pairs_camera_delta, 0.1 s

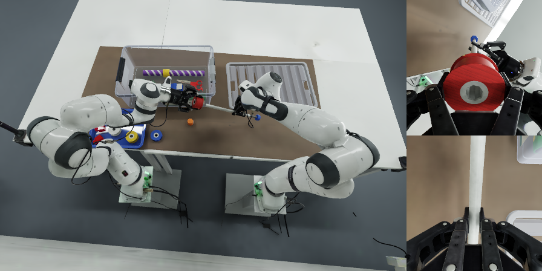R 178 -135 1188, -41 36 84, -4 -92 38, 17. L -23 -175 1104, 91 17 38, 36 -77 -52, 69. Camera 1171, 1 -39 -92

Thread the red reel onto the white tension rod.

R: position x=+0 y=+0 z=+0 rotation rx=+0.0 ry=+0.0 rz=+0.1 grip=-16 | L: position x=-2 y=+2 z=-3 rotation rx=+0.0 ry=+0.2 rz=-0.2 grip=-39
